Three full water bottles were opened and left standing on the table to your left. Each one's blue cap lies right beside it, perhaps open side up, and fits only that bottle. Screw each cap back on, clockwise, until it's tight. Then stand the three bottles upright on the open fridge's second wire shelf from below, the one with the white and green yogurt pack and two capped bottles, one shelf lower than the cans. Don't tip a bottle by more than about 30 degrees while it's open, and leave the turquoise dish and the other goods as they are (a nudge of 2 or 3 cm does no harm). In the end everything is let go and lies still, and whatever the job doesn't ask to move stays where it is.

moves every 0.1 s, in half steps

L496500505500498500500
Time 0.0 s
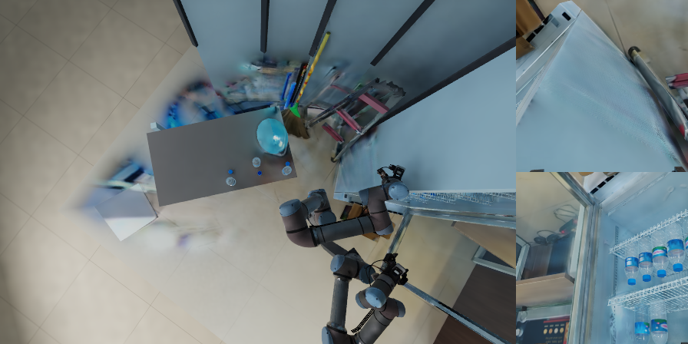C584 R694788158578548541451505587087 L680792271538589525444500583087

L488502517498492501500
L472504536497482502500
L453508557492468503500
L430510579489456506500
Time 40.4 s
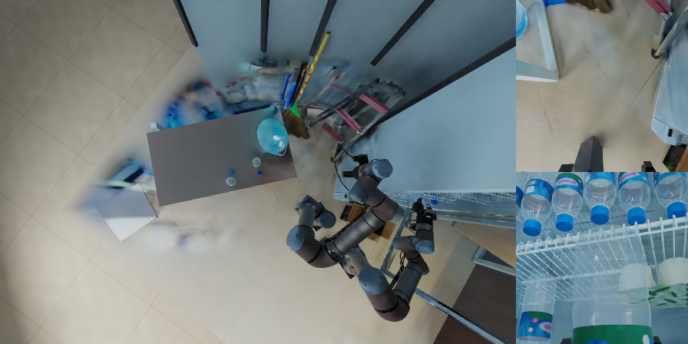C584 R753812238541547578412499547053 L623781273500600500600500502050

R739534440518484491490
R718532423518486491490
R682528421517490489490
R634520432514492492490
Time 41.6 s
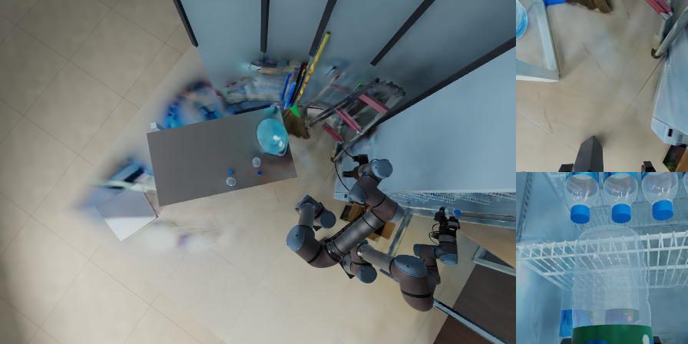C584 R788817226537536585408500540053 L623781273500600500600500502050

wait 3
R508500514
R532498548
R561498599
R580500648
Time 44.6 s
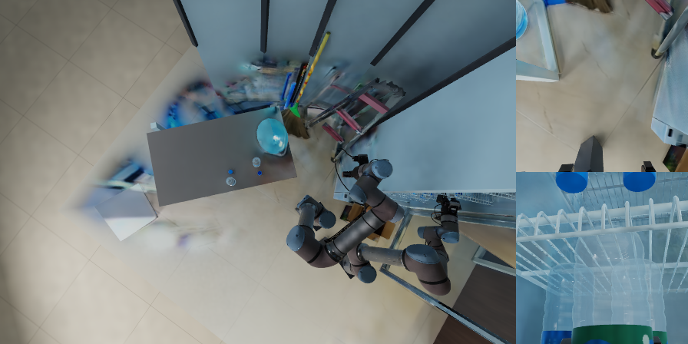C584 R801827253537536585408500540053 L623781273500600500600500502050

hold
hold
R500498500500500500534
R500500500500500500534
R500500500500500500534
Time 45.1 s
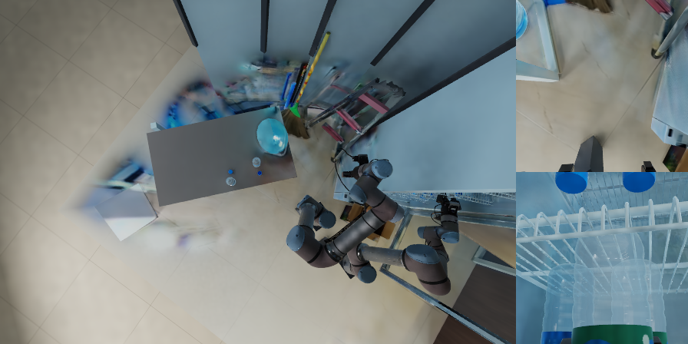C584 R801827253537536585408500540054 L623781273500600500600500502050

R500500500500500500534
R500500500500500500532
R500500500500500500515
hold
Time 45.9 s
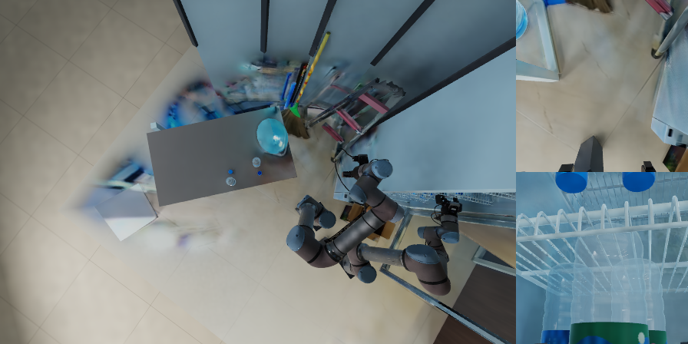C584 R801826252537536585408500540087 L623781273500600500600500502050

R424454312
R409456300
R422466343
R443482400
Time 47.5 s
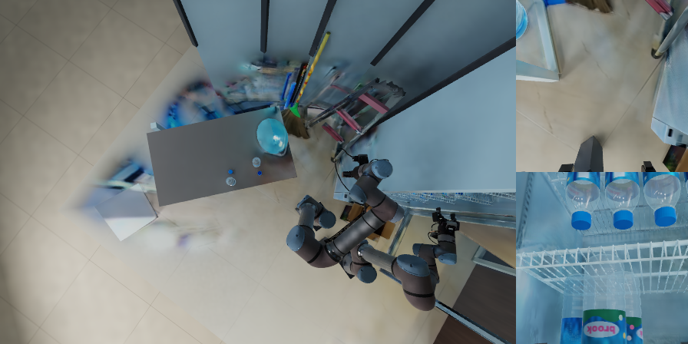C584 R788820226537537585409500540087 L623781273500600500600500502050

R383476562488506507500
R334468577484510509500
R289460576482512509500
R252454564483516508500
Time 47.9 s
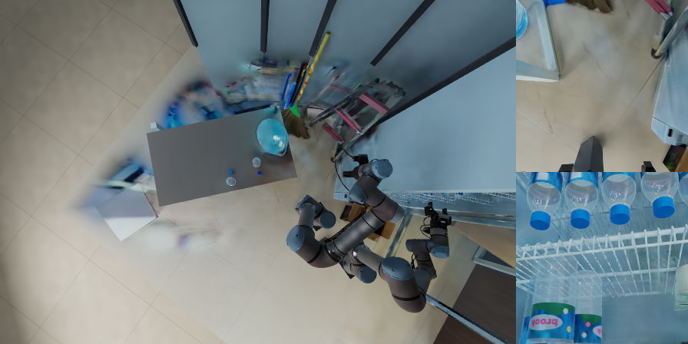C584 R770816235539543581410499544087 L623781273500600500600500502050

R299464541486512505500
R282462518490516503500
R274460492491518502500
R256456465494520499500
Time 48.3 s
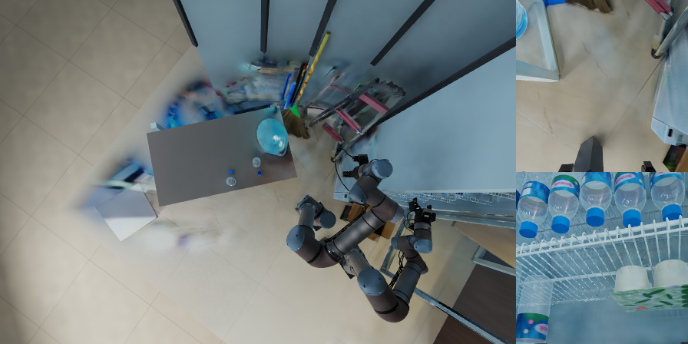C584 R743811239543548576413500549087 L623781273500600500600500502050

R305464463497516500500
R310464439500516497500
R322466422503518498500
R330468406505518496500
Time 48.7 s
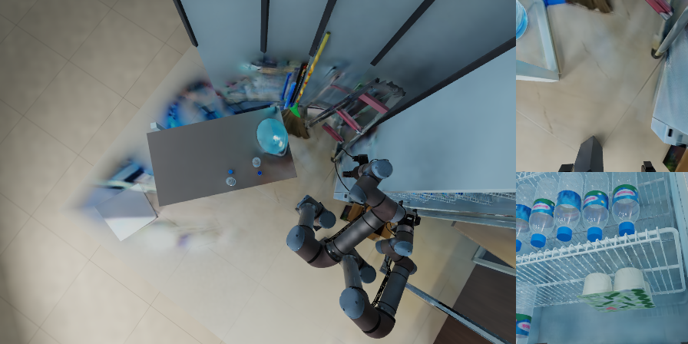C584 R719807233549548573417501556087 L623781273500600500600500502050

R347470398508518497500
R374474405509516496500
R410482423508512497500
R444488447506508498500
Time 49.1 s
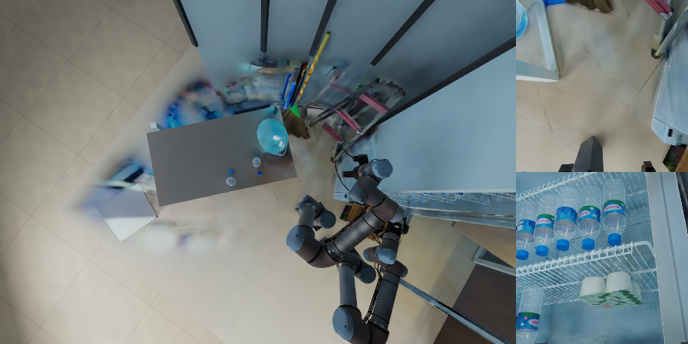C584 R703803222555545571421501561087 L623781273500600500600500502050

R468494469
R484498482
R491500492
R496502495
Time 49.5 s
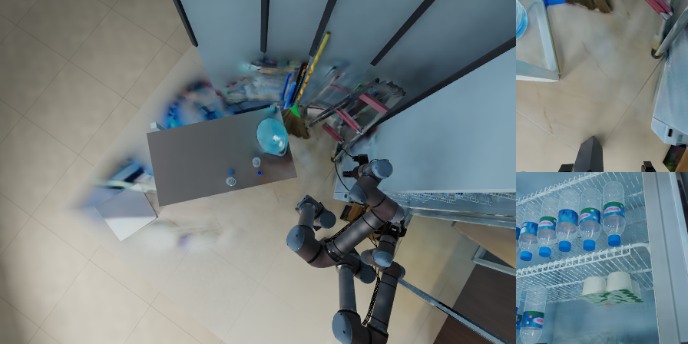C584 R700803219556544570422500562087 L623781273500600500600500502050

hold
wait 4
R493498513500494500500
R471496548498480501500
R436494597498460501500
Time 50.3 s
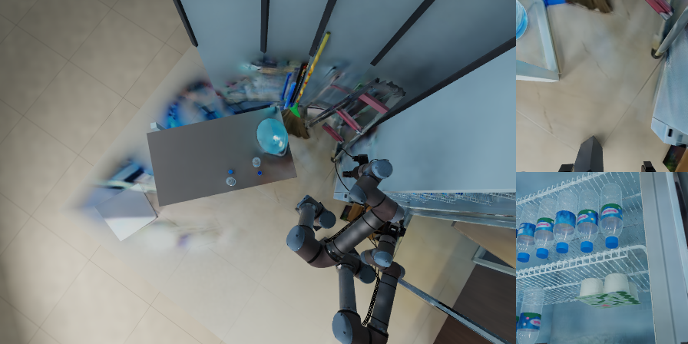C584 R699803221554544572420500560087 L623781273500600500600500502050

R392492651498436501500
R341494697498412501500
R361496664498426501500
R324502681501412502500
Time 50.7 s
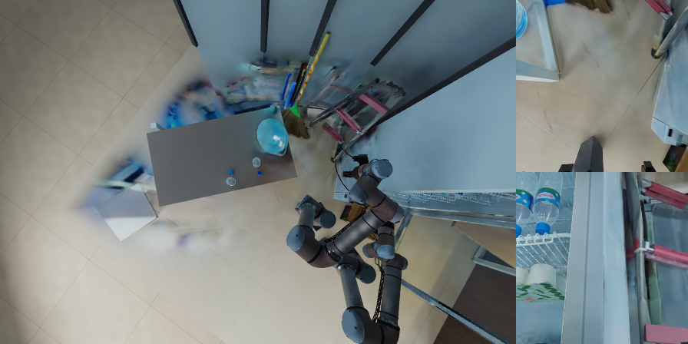C584 R684803240530545584406500534087 L623781273500600500600500502050

R287510686504400502500
R321510648504418502500
R286518649508406501500
R263528639511402501500
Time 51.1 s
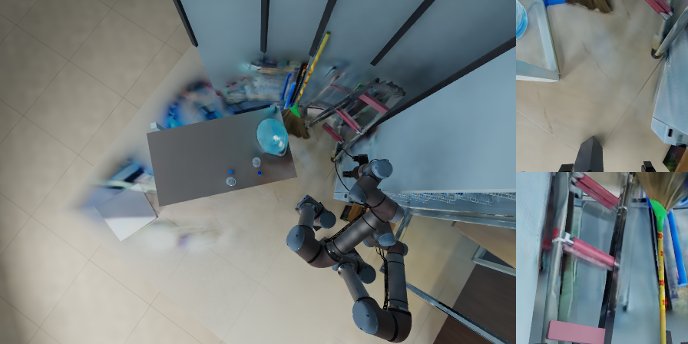C584 R661804260497544590400499497087 L623781273500600500600500502050

R308524604510420500500
R294532593511416501500
R299536573512420503500
R308538559514426505500
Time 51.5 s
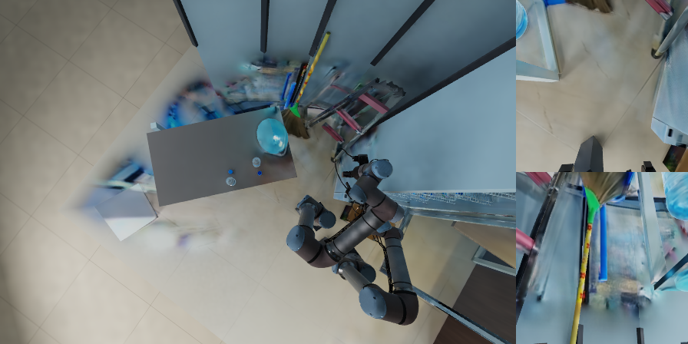C584 R636808272465540585407499463087 L623781273500600500600500502050

R342532540512440503500
R391522526510458503500
R434514513506474501500
R465506507503486500500
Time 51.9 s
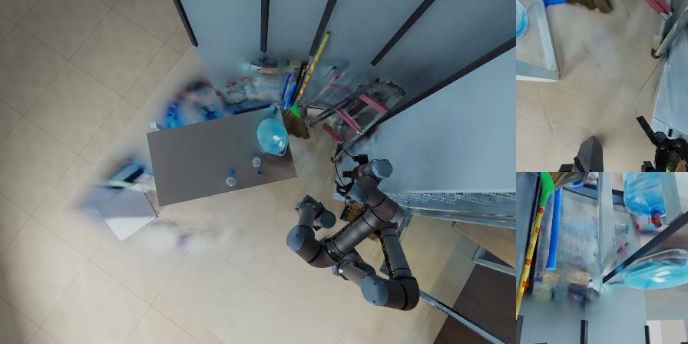C584 R621811276449537578417500445087 L623781273500600500600500502050

R482502503503494500500
R492500503
R497500502
hold
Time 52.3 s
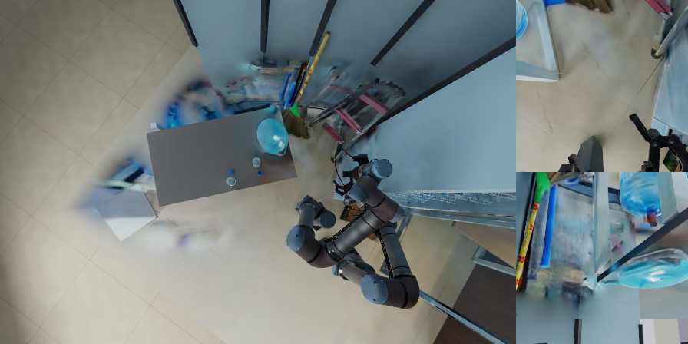C584 R620812276447536577418500443087 L623781273500600500600500502050

hold
hold
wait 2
L498500504500496500500
L491500522500482500500
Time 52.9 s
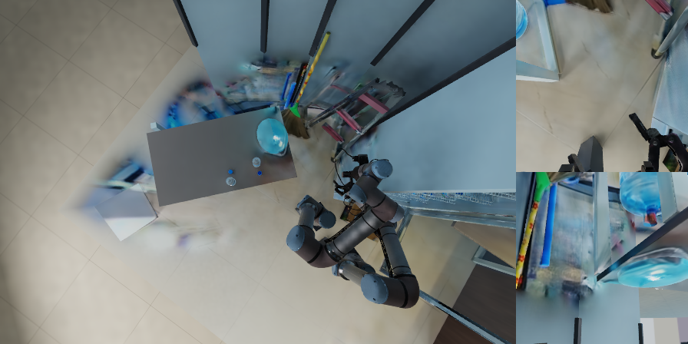C584 R620811277447535577418500443087 L623781274500600500600500502050

L480500546500462500500
L461500578500436500500
L437502609500410500500
L406508637500386500500
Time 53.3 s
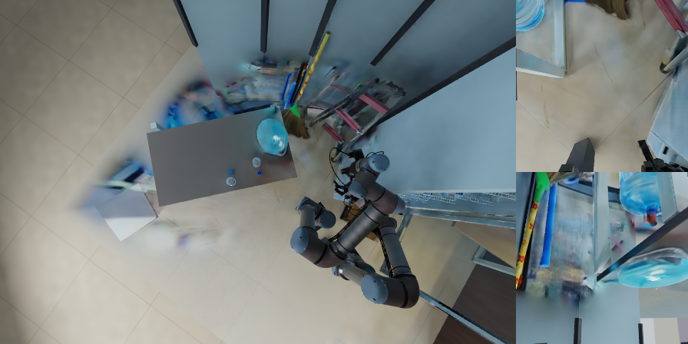C584 R620812277447536577418500443087 L619781282500600500597500525050

L366516661500366500500
L321526675500348500500
L348524637500378500500
L309534636500368500500
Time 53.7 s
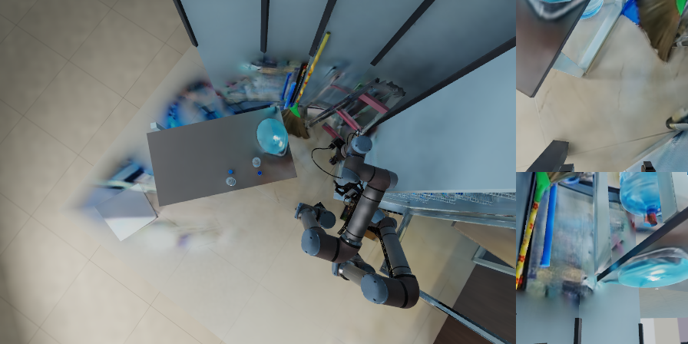C584 R620811277447536577418500443087 L602784301500600499569500573050

L269546626500360500500
L307538597500388500500
L260552591500374500500
L221564573500364500500
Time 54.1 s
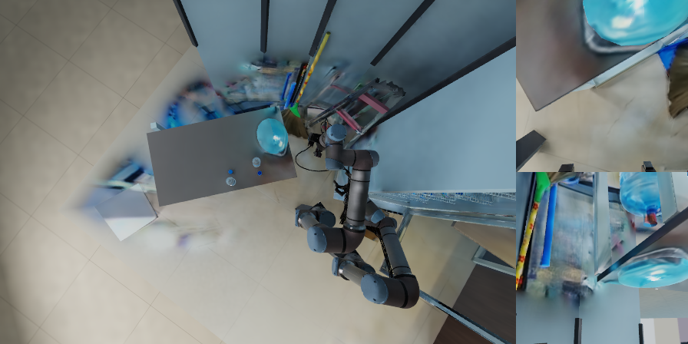C584 R620811277447536577418500443087 L577789314501600499523500597050

L268554552501390502500
L230566533501378502500
L300550515501412502500
L264562497500400500500
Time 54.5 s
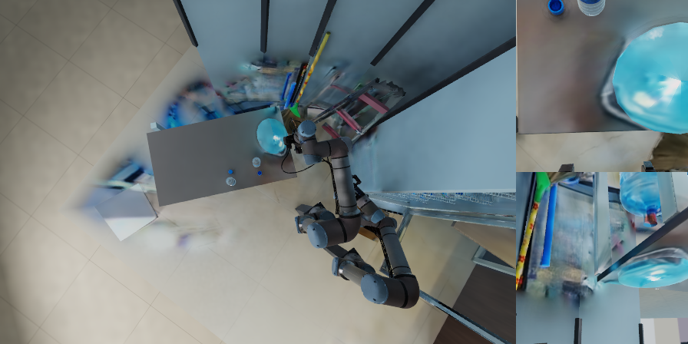C584 R620811277447536577418500443087 L548796319500600500476500597050

L239570476500394500500
L287558475500414500500
L276564458500410500500
L287564446500416500500
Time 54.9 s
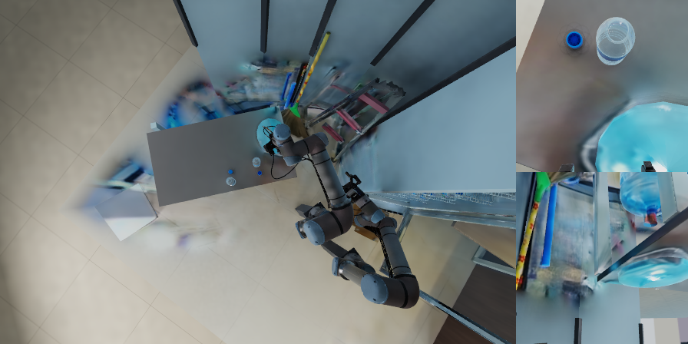C584 R620811277447536577418500443087 L520804317500600500441500580050

L304562441500422500500
L343550446500436500500
L391534460500456500500
L435520474500474500500
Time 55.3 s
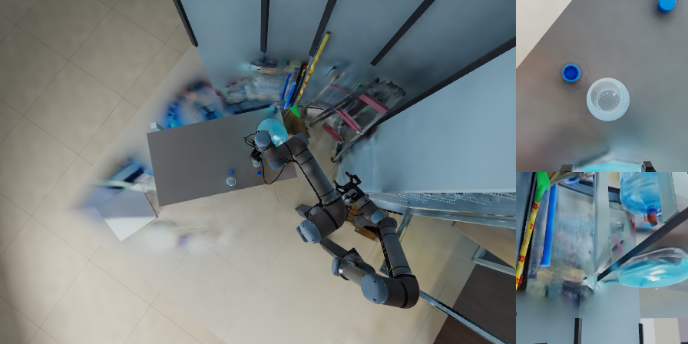C584 R620811277447536577418500443087 L501810311500600500421500561050

L465510487500486500500
L482504493500494500500
L492502496
L496500498
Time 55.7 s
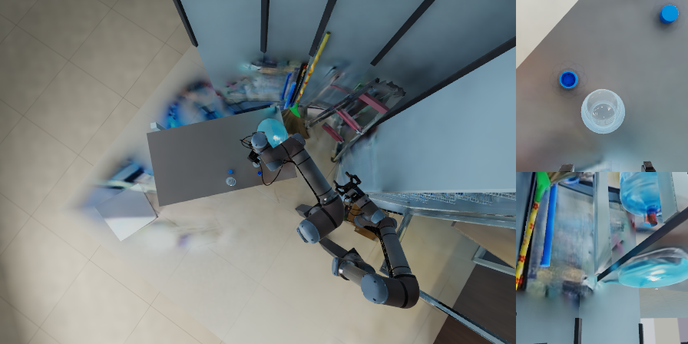C584 R620811277447536577418500443087 L498811309501600500419501558050

hold
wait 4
L494526492
L479580473
L468634449
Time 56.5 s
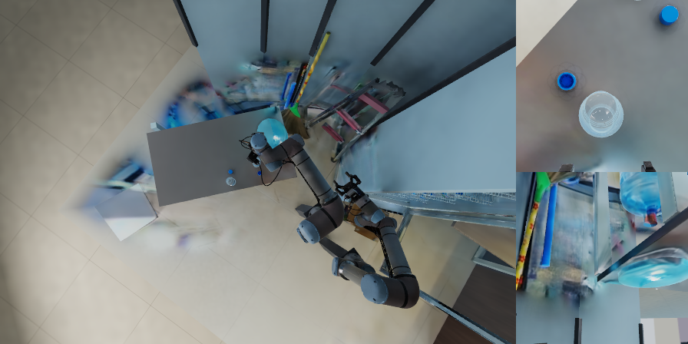C584 R620811277447536577418500443087 L496814308500600500418500558050

L469648440
L477618450
L486578463
L493542478
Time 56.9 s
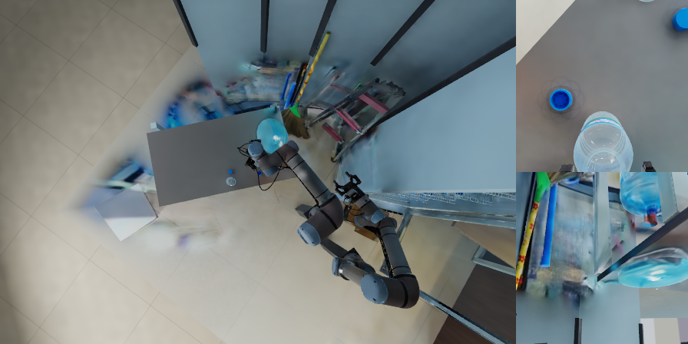C584 R620811277447536577418500443087 L493829303500600500418500558050

L497520487
L500510493
L502504496
hold
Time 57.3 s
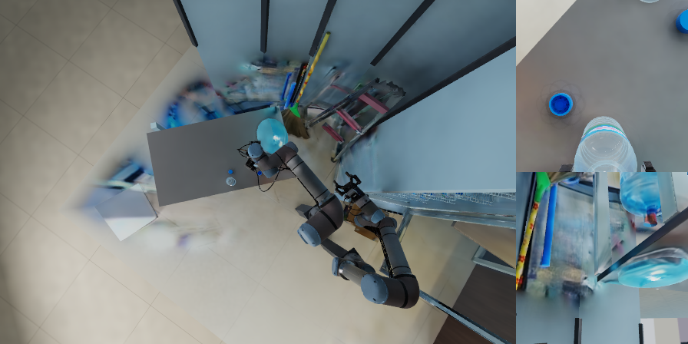C584 R620811277447536577418500443087 L493831302500600500418500558050

hold
hold
hold
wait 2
L500500500500500500460
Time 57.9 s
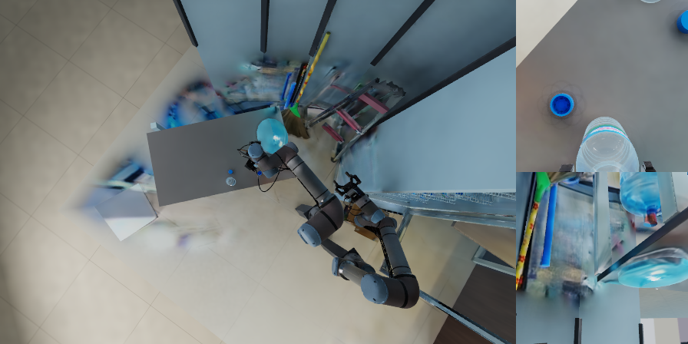C584 R620812277447536577418500443087 L493831301500600500418501558050

L500502500500500500460
L498502501500500500460
hold
L498502501500500500462
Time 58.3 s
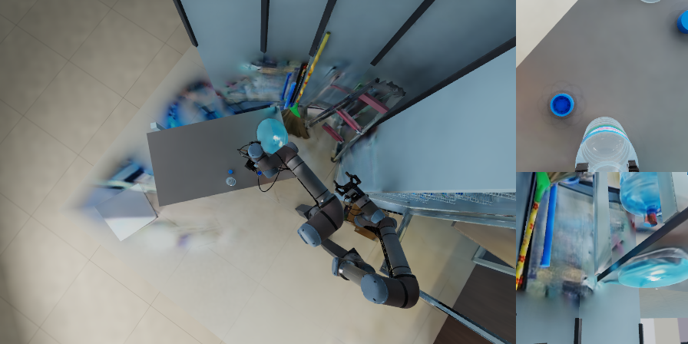C584 R620812277447536577418500443087 L493831301501600500418501558028

L498502501500500500471
L498502501500500500471
L498502501500500500471
L507460500
L516418498
L516420498
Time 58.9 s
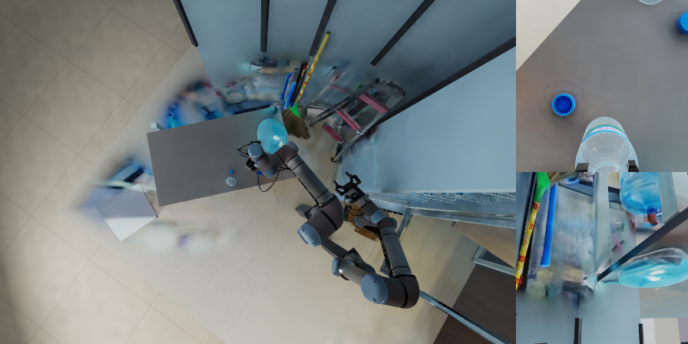C584 R620812277447536577418500443087 L493828301501600499419501558028

L513430497
L509456498
L506474498
L504484499
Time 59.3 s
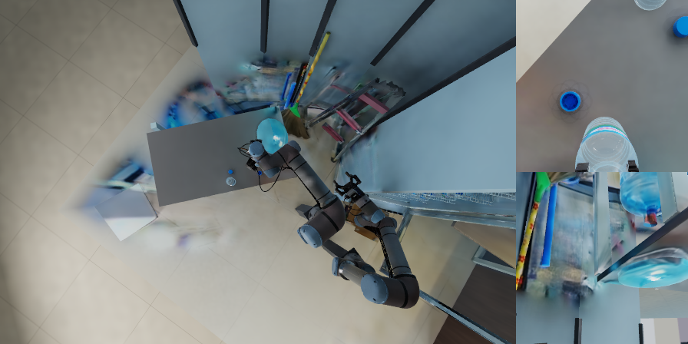C584 R620812277447536577418500443087 L495822301501600500419501558028

L503490500
L503494500
hold
hold
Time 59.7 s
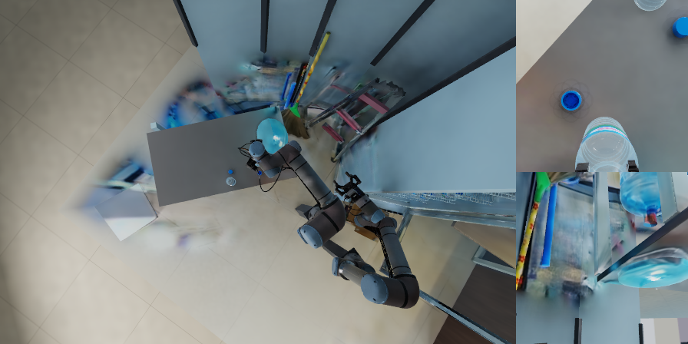C584 R620812277447536577418500443087 L495821301501600500418501558028

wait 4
L508500504
L535492516
L577478534
L629460553500504500490
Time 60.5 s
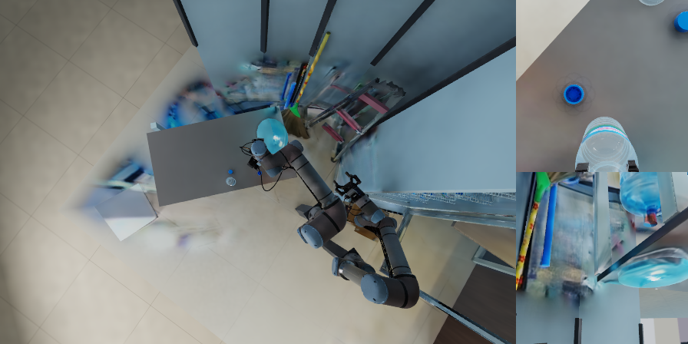C584 R620812277447536577418500443087 L499820303500600500419500558028

L684446566
L736434571500508500490
L697446553
L727442543500506500490
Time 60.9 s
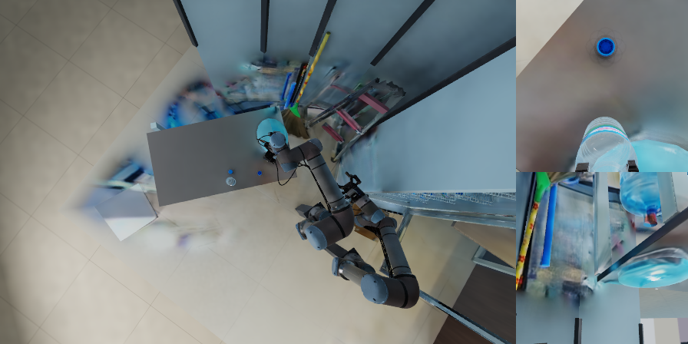C584 R620812277447536577418500443087 L522813311500600500420500560028

L755438526500508500490
L708452515
L740448497500508500490
L760446474500508500490
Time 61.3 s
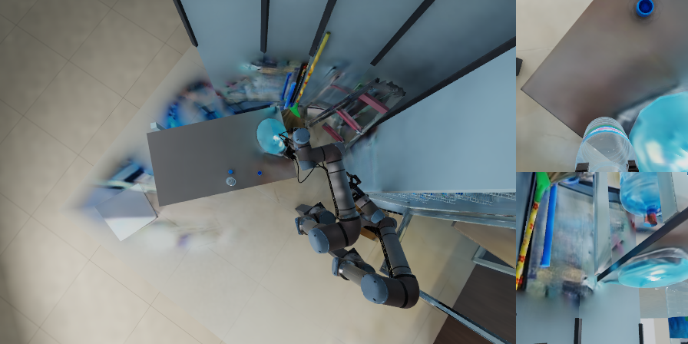C584 R620811277447536577418500443087 L550806314500600500422500562028

L711458472500506500490
L731458449500508500490
L736460423500508500490
L745462395500510500490
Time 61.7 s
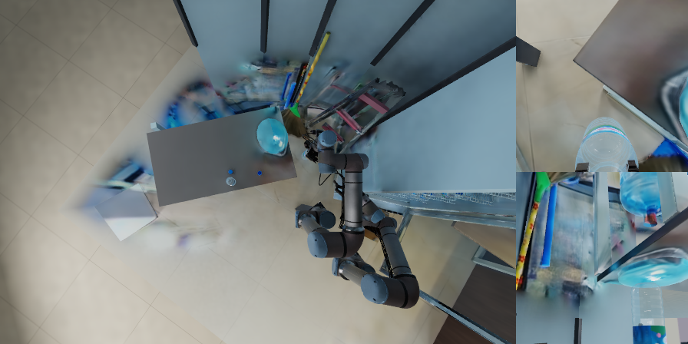C584 R620811277447536577418500443087 L579800309500600501424500565028

L692472408498508501490
L680478392498508501490
L661484381498508501490
L651488369500508500490
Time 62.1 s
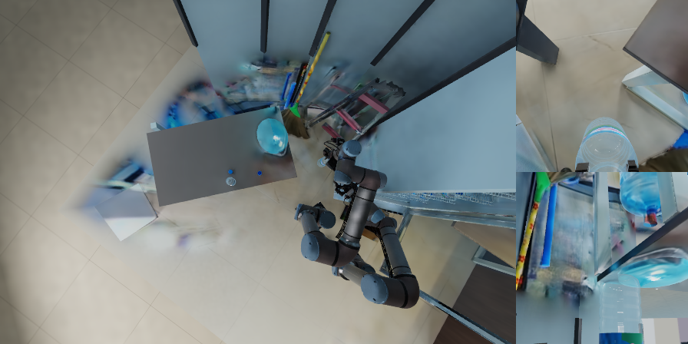C584 R620811277447536577418500443087 L603797296500600500426500567028

L635494361500508500490
L612500366500508500490
L587504380500508500490
L563506401498506501490
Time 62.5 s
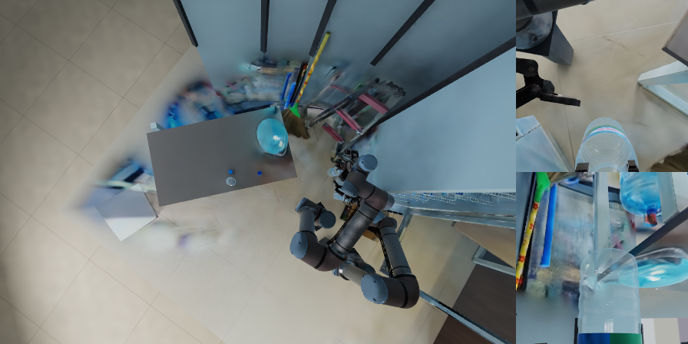C584 R620811277447536577418500443087 L617797281500600501428500570028

L541506428
L525504453
L512502473
L506502485
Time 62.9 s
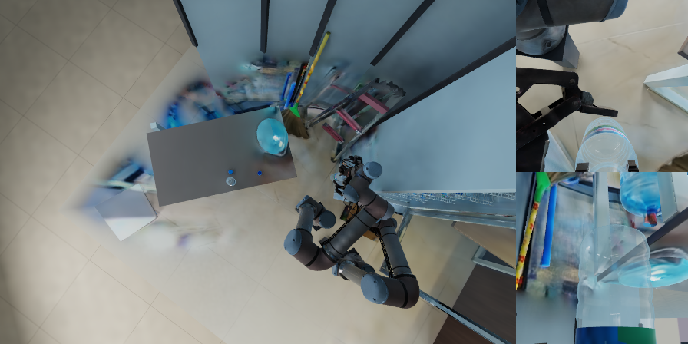C584 R620811277447536577418500443087 L621797274500600500429500571028

L502502493
hold
hold
hold
hold
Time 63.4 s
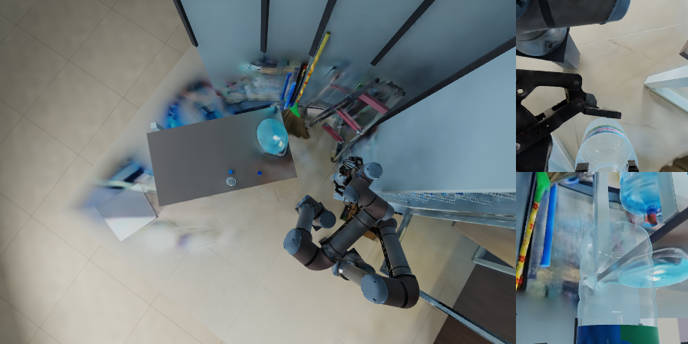C584 R620811277447536577418500443087 L621797273500600500429500571028

R502498499500500500460
R502498499500500500460
R502498499500500500460
hold
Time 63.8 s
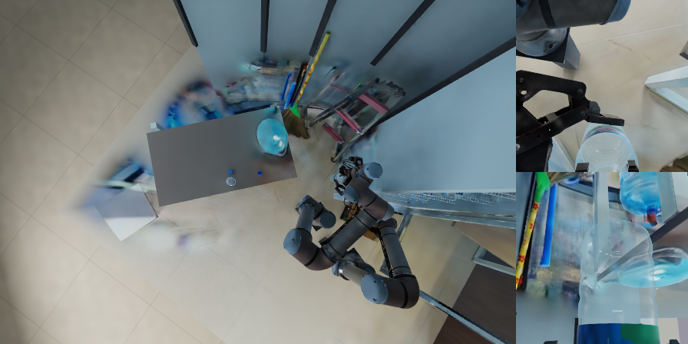C584 R620811276447536577418500443067 L621797273500600500429500571028

R502500499500500500460
R502500499500500500460
R503500500500500500460
R503500500500500500460
